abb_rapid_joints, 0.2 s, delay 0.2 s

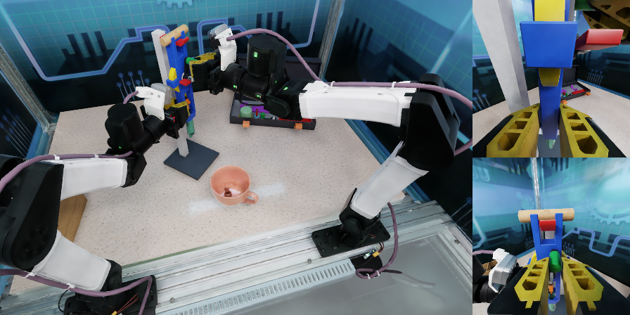R joints 41 83 63 21 -2 0, 358 13 370, 73 69 3, 69 -73 0, 15. L joints -26 83 37 47 18 -1, 366 64 259, 71 -70 1, -70 -71 0, 22. Camera -225 73 694, 64 -17 -75, -26 -96 0
T_ROB_R: MoveAbsJ [41.2,82.5,63.3,20.7,-2.2,0.3], vmax, fine, tool0;
T_ROB_R: g_MoveTo 15.1;
T_ROB_L: MoveAbsJ [-26.1,83.1,37.0,47.3,18.3,-1.0], vmax, fine, tool0;
T_ROB_L: g_MoveTo 22.0;

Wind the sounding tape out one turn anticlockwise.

T_ROB_R: MoveAbsJ [47.6,81.9,61.4,21.3,4.0,0.0], vmax, fine, tool0;
T_ROB_R: g_MoveTo 0.0;
T_ROB_L: MoveAbsJ [-26.3,83.0,36.9,47.3,18.7,-1.2], vmax, fine, tool0;
T_ROB_L: g_MoveTo 0.0;
